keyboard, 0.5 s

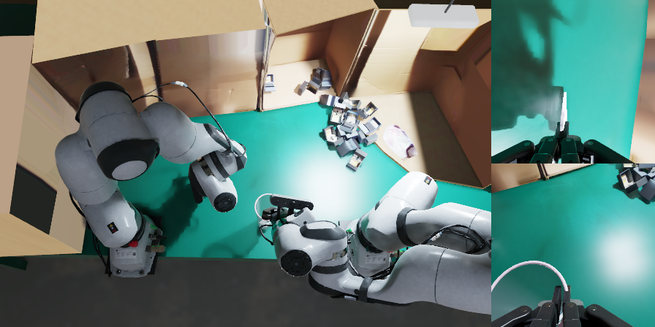R 128 1114 349, 0 78 62, 99 10 -13, 7. L -108 1264 558, -18 74 64, -21 -67 71, 3. Camera 1284, 1 91 42, 100 -1 0

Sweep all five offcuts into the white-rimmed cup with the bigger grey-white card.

R> x7 L> f2 x3
